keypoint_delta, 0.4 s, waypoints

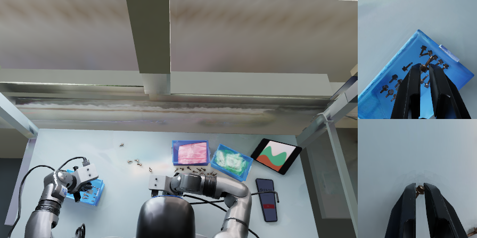R -35 1004 208, -41 91 1, 9 4 100, 9. L -297 958 218, 32 94 12, 44 -3 -90, 9. Camera 1031, 2 89 45, 100 -2 0

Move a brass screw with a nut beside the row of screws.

R495509509502501509498500492 L493521497491502517495501499
